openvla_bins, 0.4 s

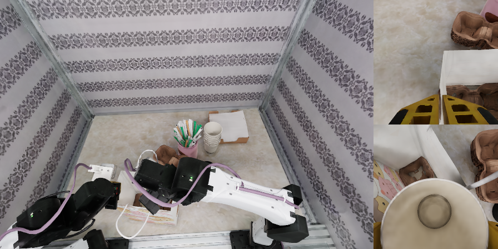R -87 204 559, -36 34 87, 61 -62 49, 87. L -246 208 595, 10 -9 99, 99 9 -10, 2. Camera 849, -2 -63 -77

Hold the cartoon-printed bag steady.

128 128 128 128 128 128 234 128 128 128 128 128 128 0
